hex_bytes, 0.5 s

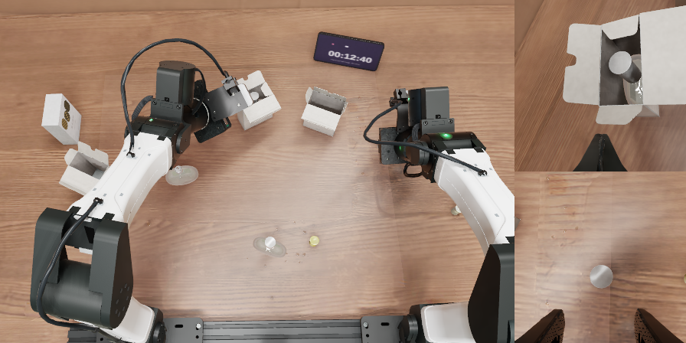R 264 819 340, -3 90 44, 100 0 6, 44. L -78 777 408, 42 69 59, 43 42 -80, 0. Camera 905, -1 95 32, 100 1 0

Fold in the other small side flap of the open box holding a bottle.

8008008008008008008677BD82084B80E7F47F4FFF
